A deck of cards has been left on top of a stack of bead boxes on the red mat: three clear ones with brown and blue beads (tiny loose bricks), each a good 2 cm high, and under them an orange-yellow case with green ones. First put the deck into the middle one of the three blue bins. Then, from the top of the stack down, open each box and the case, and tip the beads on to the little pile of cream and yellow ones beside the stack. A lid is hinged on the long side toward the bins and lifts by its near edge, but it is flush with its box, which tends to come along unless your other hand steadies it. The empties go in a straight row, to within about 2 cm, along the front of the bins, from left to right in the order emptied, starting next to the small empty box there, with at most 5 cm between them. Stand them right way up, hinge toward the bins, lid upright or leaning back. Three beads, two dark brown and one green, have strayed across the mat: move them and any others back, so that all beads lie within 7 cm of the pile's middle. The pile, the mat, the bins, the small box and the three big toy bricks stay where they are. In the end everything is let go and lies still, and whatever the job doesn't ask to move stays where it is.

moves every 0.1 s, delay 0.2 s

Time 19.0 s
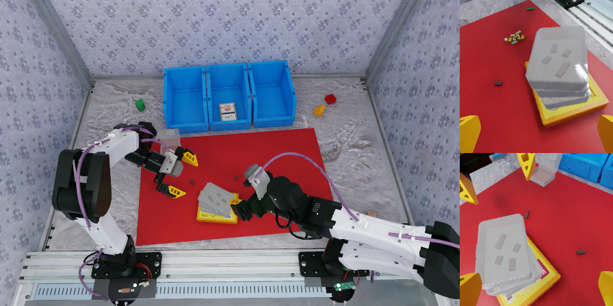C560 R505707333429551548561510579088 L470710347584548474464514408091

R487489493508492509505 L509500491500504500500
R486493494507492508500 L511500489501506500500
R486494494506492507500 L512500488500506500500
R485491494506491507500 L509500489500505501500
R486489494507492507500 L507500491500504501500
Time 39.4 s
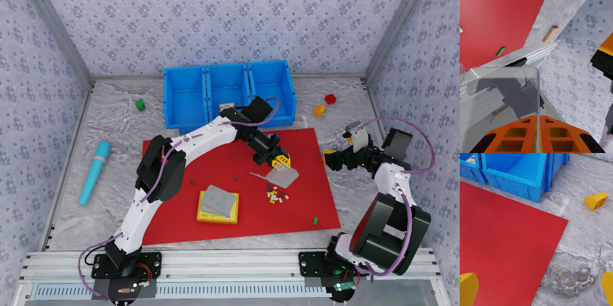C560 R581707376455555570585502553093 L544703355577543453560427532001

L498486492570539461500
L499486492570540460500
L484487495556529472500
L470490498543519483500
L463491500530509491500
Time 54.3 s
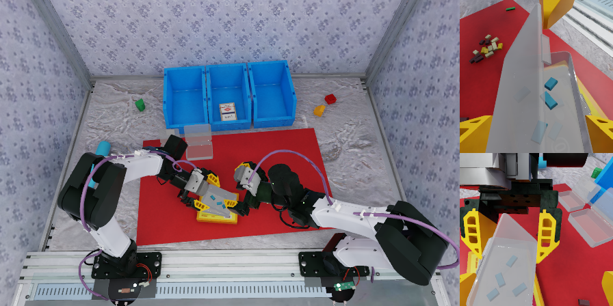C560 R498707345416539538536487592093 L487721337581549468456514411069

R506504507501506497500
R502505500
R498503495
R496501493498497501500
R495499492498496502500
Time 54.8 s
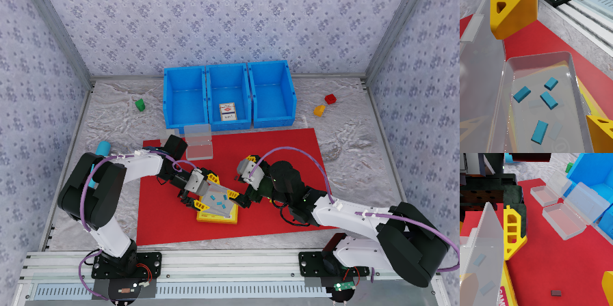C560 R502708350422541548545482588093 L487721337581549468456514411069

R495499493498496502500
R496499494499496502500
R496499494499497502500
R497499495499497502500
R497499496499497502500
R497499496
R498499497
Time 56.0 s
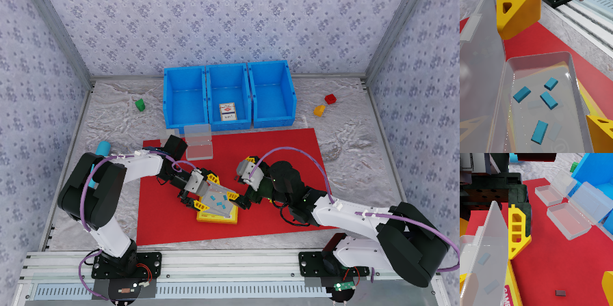C560 R501708349421541545542484589093 L487721336581549468456514411069

L500500500500499500519
L500500500500499500519
L501499502501499500511
L501499503
L501499504
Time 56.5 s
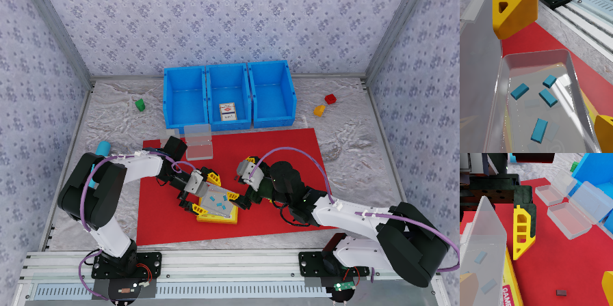C560 R501708348421541545542484589093 L487721336581548467456513411086

L501499504
L492497508
L483496512
L472490516501500501492
L464484520499500503492
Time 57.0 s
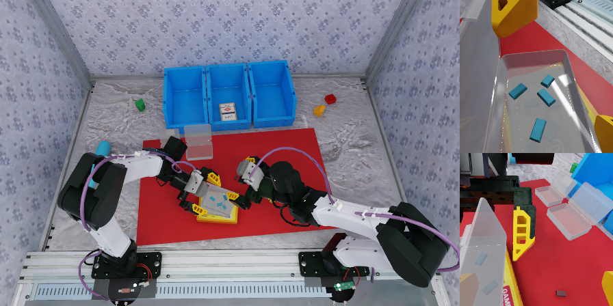C560 R501708349421541545542484589093 L486721336581548467457513411086

L468478506496501507466
L474474489493502510471
L487477472491503513461
L496475468493502515475
L512478470496501510483
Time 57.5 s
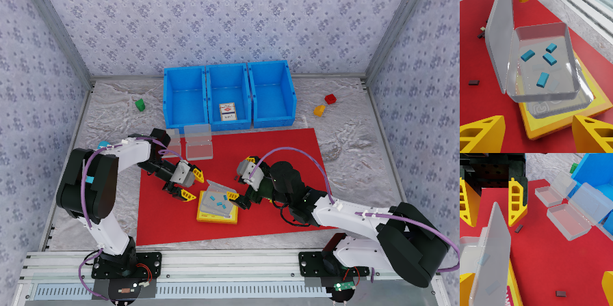C560 R501708349420541545542484589093 L474719340576557468458505409040

L523484470496500506494
L527495474495498503500
L528502483496497501500
L525506494499496499500
L521508500501496497500
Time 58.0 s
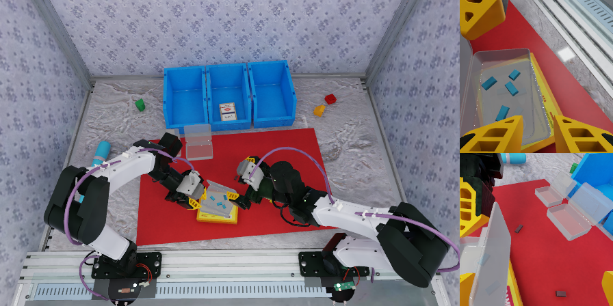C560 R501708349420541545542484589093 L481717328568563462454497411024

L514507504502496496500
L510504506502497496500
L506501506501498497500
L503500504
L502500503
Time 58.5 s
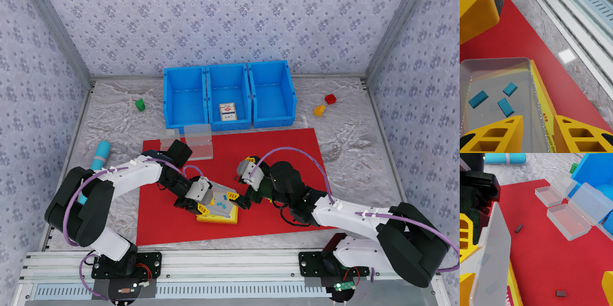C560 R501708349420540545542484589093 L485720327570563465457498410023

L502500502
R505500510 L502499501500499499477
R509500519500499499500 L502499502500499499477
R511500523 L501499500499500499493
R508500524501497499500
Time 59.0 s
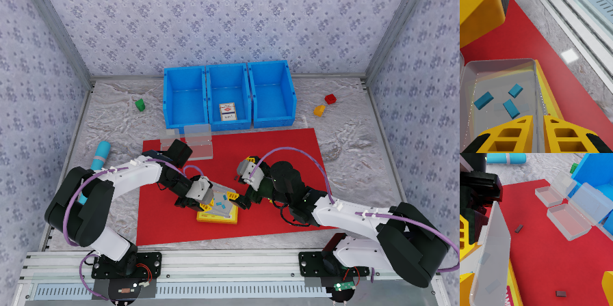C560 R503708350421540546544485589093 L485721328570563466457499410001

R502498513501495499500
R499495504502495499500
R505488489502495500500 L502491500
R513483478502496499500 L503482501
R513486480501496499500 L503482501
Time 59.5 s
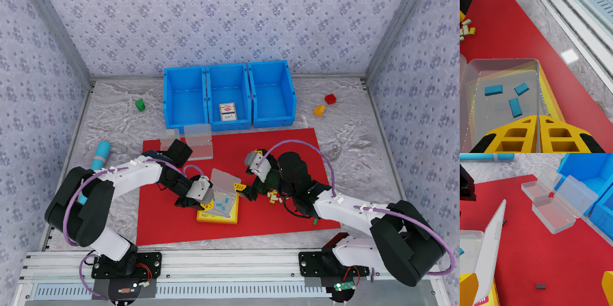C560 R507706354421539547544485588093 L485720328570563466457499410001

R524499482497499497500 L509471505496497501500
R534514487492502494500 L516462508492494503500
R541517486490504493500 L520455510490493504500
R542512489491504494500 L526459511487492506500
R542514492490503494500 L528467511484490508500
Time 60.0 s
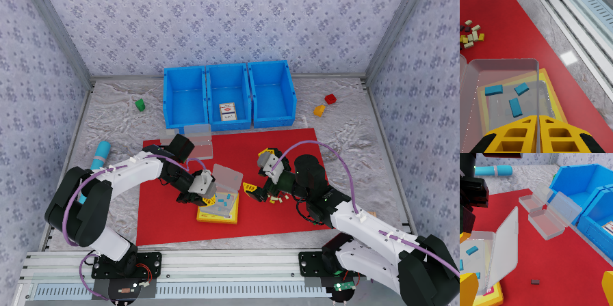C560 R519698351422534553551483585093 L491711333571562467462495408001

R541519494488503494500 L530475510482490509500
R539519496488502495500 L532479511483490509500
R536515497489500496500 L535480513483489509500
R534510500491499498500 L536481513484489508500
R532505503493499499500 L538484513485489508500
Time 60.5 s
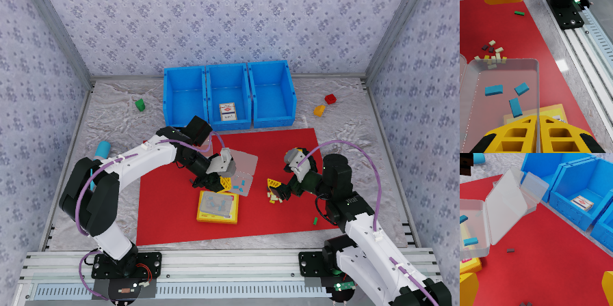C560 R536701354431541560561488578093 L502704338570562463472477407002

R530501506494498500500 L539486513485489508500
R528503507494498500500 L539487512485489508500
R529504509494499501500 L541490511485489508500
R529503510495499501500 L542491509485489508500
R528501512495499501500 L541492508486490508500
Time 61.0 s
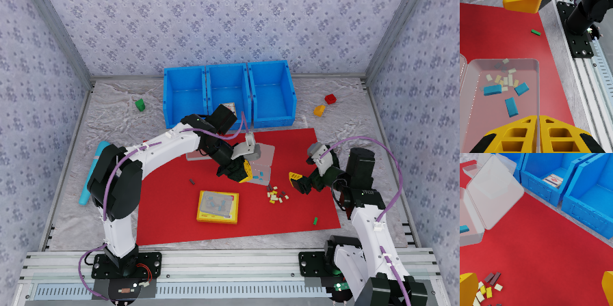C560 R553703360438545564569491572093 L518701345569561461486459410002

R523500511496500502500 L542494505486490508500
R519500509495500502500 L543496502486489508500
R515500507495501502500 L542497499486489508500
R519501511494503503500 L541499494485488509500
R523503513494505503500 L541499491483487509500
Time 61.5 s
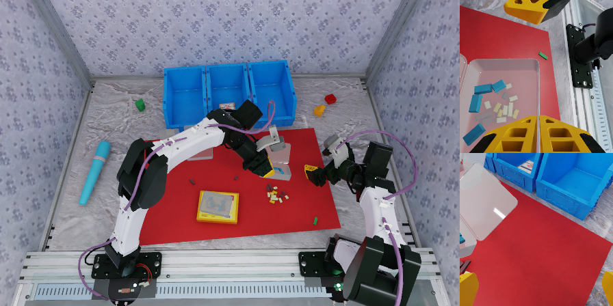C560 R565704366444549567574493567093 L535702347568560458500443418002

R528504516493507503500 L528497493471475517500
R529504519493508502500 L517494497460464524500
R531503521494509502500 L508491502453455529500
R533504522493511501500 L506490505449451531500
R525504516495509501500 L506490505463463523500
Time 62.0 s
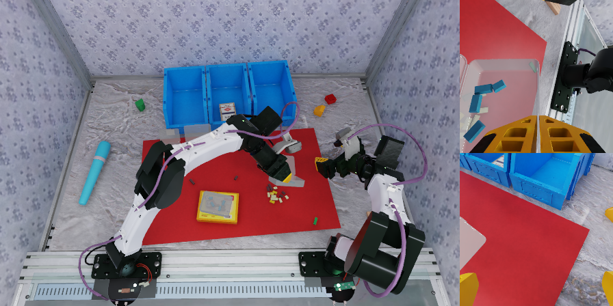C560 R575706372450552570581498559093 L544705345566560455538421451002

R515502511496505501500 L506490505462462523500
R507500506497502501500 L506490505458459525500
R505500505497502501500 L506490505452453529500
R505501504497501501500 L506490505448450532500
R504501503497501502500 L507495513457462521500
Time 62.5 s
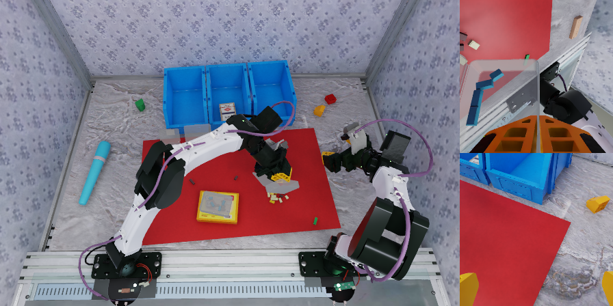C560 R580706375455553571584499554093 L544706346567560456573435522002

R503501502 L508500520468473510500
R501502499 L509503523478483501500
R499503498 L508502523485489497500
R499503497 L505500519486493493500
R499502497 L504497514487495491500
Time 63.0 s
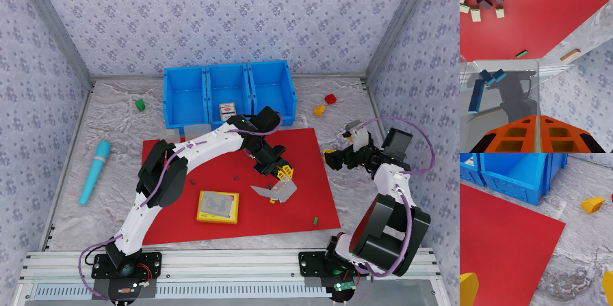C560 R582706377455554571585500553093 L544710350570557457567468568002

R499501498 L503496511487496490500
L502497510488497491500
L501495510488498488500
L499494509488498486500
L498494508488499485500
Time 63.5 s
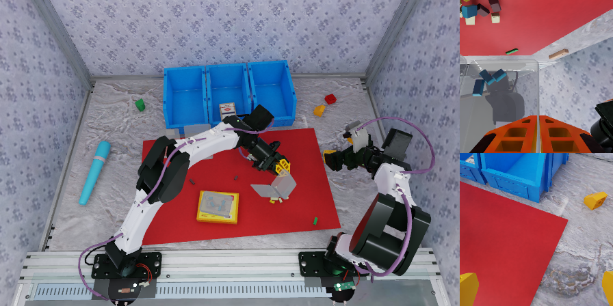C560 R581707376455555570585502553093 L544711353577545454560475576002

L500489508492499487500
L504482507497500489500
L505481505500501491500
L504484503500502493500
L502486502500502494500
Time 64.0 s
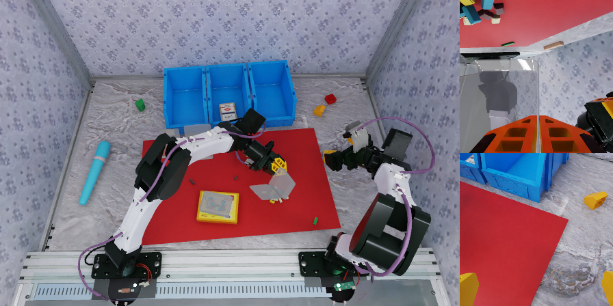C560 R581707376455555570585502553093 L543713355581534452556479580002

L502487502501501495500
L502489503501501495500
L502490504501500496500
L501492503
L500494503
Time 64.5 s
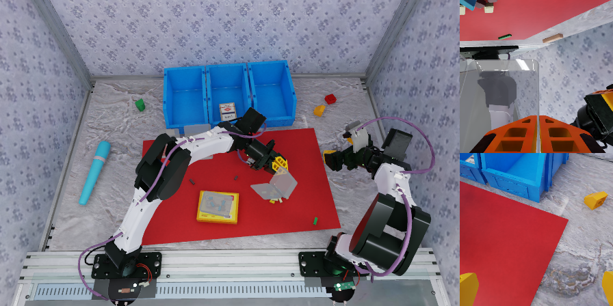C560 R581707376455555570585502553093 L544711355582530451556478580002

L500496501
L500497501
L500497500
L500497500
L500497500
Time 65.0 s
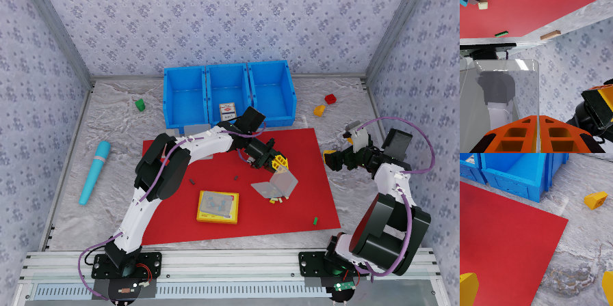C560 R581707376455555570585502553093 L544710355582530451556477580002

L500497500
L500497500
L500497500
L500497500
L500497500
L500497500
L501483496508502501500
L501469492516504502500
L500470492516504503500
L498474488520506504500
L497485482521508507500
L498499482535516497500
L496506484548525485500
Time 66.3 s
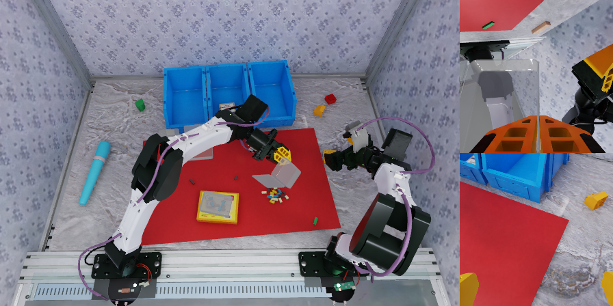C560 R581707376454555570585502553093 L545697356581538455558459570001

L495511489558532476500
L495508493563536470500
L497506494566538466500
L499504494568539464500
L499505495569540464500
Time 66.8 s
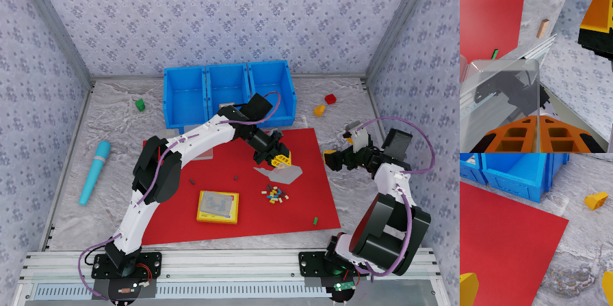C560 R581707376454555570585502553093 L544697354578542454553417514001

L499505495569540463500
L486508501557530474500
L473511507545519485500
L467513509531510494500
L462513516526505498500
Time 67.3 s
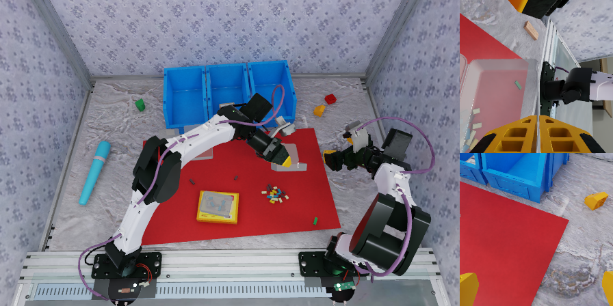C560 R581707376454555570585502553093 L542697352576545453509421440002

L460514521524502499500
L463517517521502501500
L463519518521502502500
L465518520522502501500
L467518518520502501500
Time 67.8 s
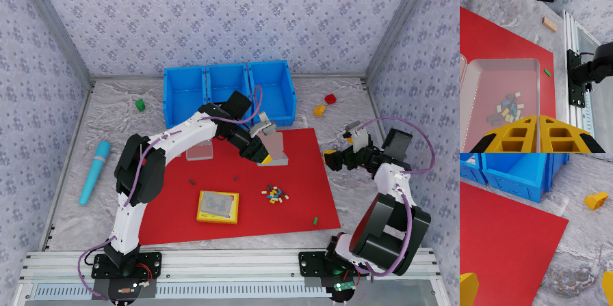C560 R581707376454555570585502553093 L528700360578552464506438422002

L466519521521501501500
L467520523522502501500
L470520520521502501500
L471524522522502501500
L471527522522502501500
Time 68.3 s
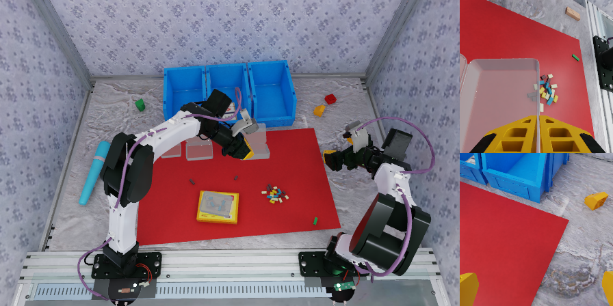C560 R581707376454555570585502553093 L515705368578558476507454412002

L474526520521502501500
L476530520522501501500
L478533520523501501500
L482531517522501501500
L484533518524501501500
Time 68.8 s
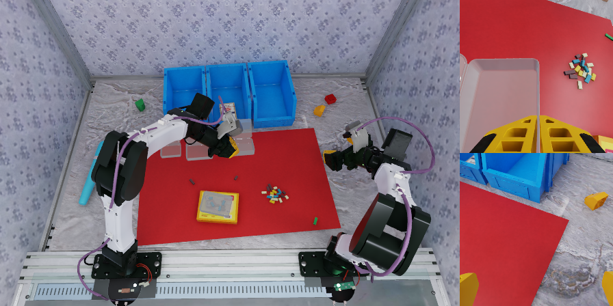C560 R581707376454555570585502553093 L505715374578561488508471405002

L487535518527501501500
L490533515522501501500
L493527514517501501500
L497519513512501501500
L496521508507500502500
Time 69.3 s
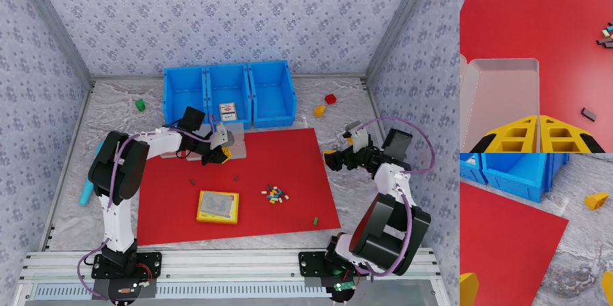C560 R581707376454555570585502553093 L501726378579561501508491401002

L495524502503500504500
L494527499501500504500
L494528498500500505500
L494530497500500505500
L494532497499500505500
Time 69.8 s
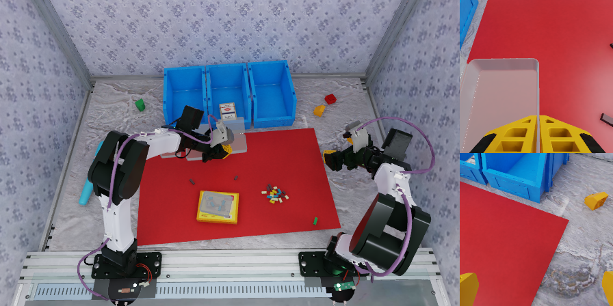C560 R581707376454555570585502553093 L501724381581559505508498400002

L493534496499500505500
L493534496498500505522
L493532496498500505522
L494530496498500505515
L494529496498500505500
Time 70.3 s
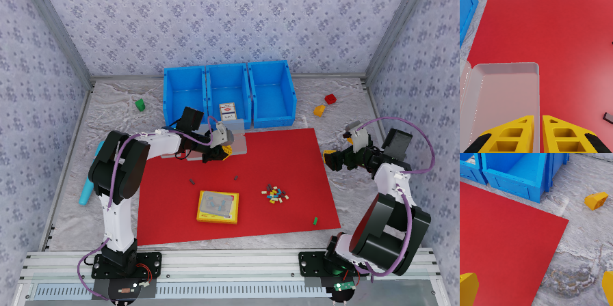C560 R581707376454555570585502553093 L501725381581559506508499400021

L494529496498500505500
L493530496498500506500
L494520495498500505500
L495503497499500504500
R487502493501497500500 L496479499
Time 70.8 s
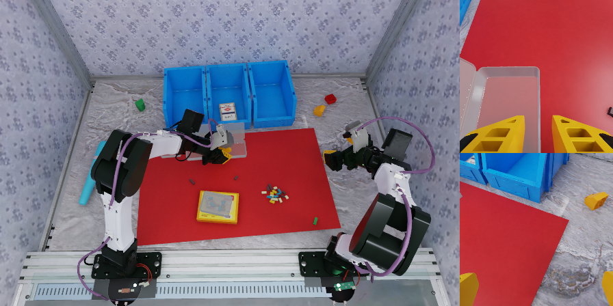C560 R581707376454555570585502553093 L500731380579561504507498400021

R474505485501493501500 L495464499
R466507479501491502500 L494453500
R459508474500489503500 L491451493502501499509
R458508473500488503500 L489455487504503497509
R459508473500489503500 L487464479503504497506
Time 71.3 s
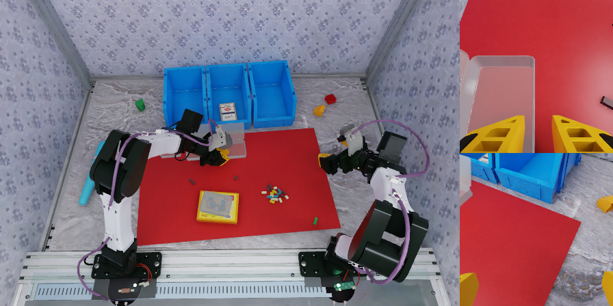C560 R574707372449553568581502559093 L498727380578563504508497400024

R459509471499489504500 L484475471501506497510
R459509471499489504500 L483481466500507496510
R462509472498490504500 L484481467500507495505
R462509472498490504500 L485479468501508495509
R462509472498490504500 L486477469502508494509
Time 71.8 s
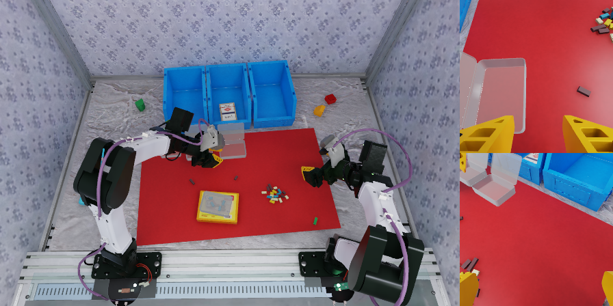C560 R556709362437551558569503572093 L491721372579562504504501400039

R463509473498491504500 L486478468502508494506
R464510473498491504500 L485481466501508494510
R464511474498492504500 L484482466501509494510
R467511477498493503500 L485483467501509494505
R468512478498494502500 L485484466501509494509
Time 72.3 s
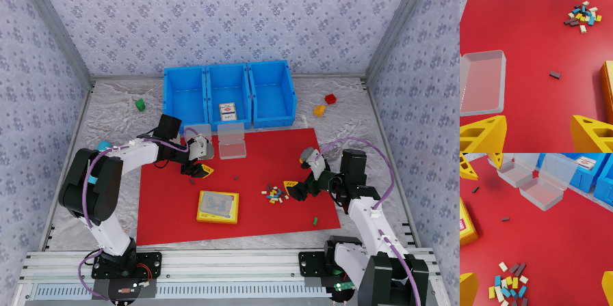C560 R542710352426547547556505583093 L485719365581559502498505400054

R469511481499495501500 L485485464501509494509
R471512482499496501500 L486486464500508494506
R471512484499497501500 L487487463500508493510
R470512486500498501500 L487488462500508493510
R470511488501498501500 L488489463500508493505
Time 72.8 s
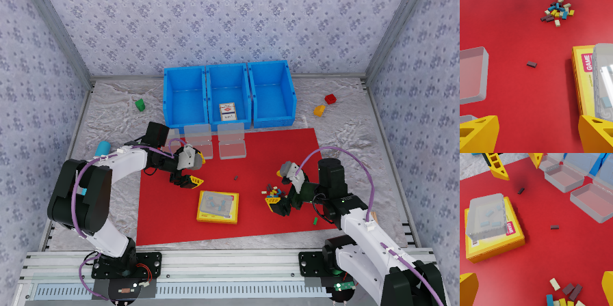C560 R526713341417545532540508591093 L478718356582557499492510401066

R469512491501498501500 L489490463500508493509
R470513494501499501500 L492492462500508493509
R471515495501499501500 L493493463499508493506
R481510500502502502500 L497491470498507494500
R484506505504503503500 L502492476498506494510
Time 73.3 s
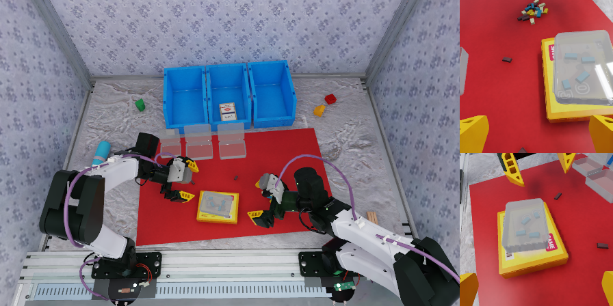C560 R511717333413545518526511596093 L472720346584554495485513402078

R486504507504503503500 L506493478498505494510
R486508504503501502500 L507495478498504495505
R488507504502501502500 L508493483499504494500
R490504504503502502500 L509490487501504494500
R491502505503502502500 L510490489501504494500
